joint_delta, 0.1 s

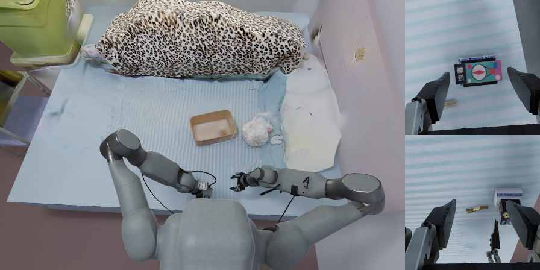R joints 50 31 -121 125 -125 21 14, 293 -130 140, 4 46 -89, -100 9 0, 57. L joints -35 -65 114 -122 -72 22 -7, 231 8 82, -4 -34 -94, -99 10 1, 62. Camera 39 33 1354, 41 1 -91, 5 -100 1

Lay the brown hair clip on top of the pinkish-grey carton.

R500500500500500500500501 L433508513496565477603503
